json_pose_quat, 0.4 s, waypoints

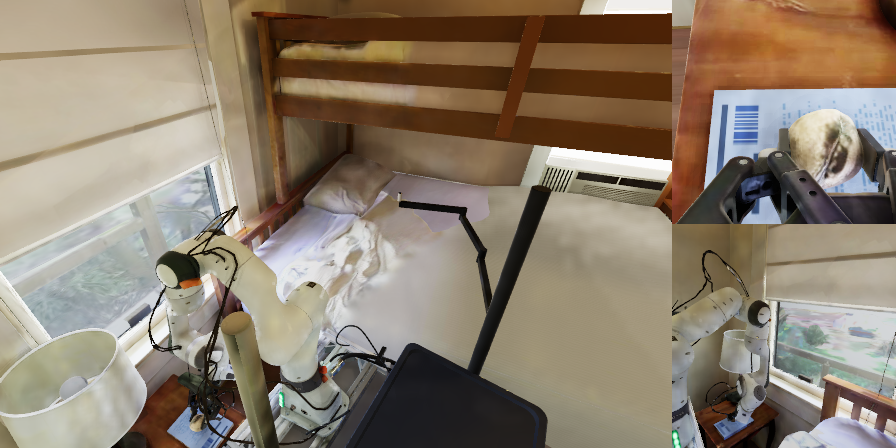R 311 222 92, -12 62 -78, 99 15 -3, 52. Camera -412 395 1276, 49 -69 -53, -82 -58 0
{"arm": {"position": [0.311, 0.222, 0.092], "rotation": [0.262, -0.616, -0.713, -0.208], "gripper": 0.052}}

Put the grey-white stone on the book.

{"arm": {"position": [0.316, 0.218, 0.071], "rotation": [0.247, -0.617, -0.717, -0.211], "gripper": 0.012}}
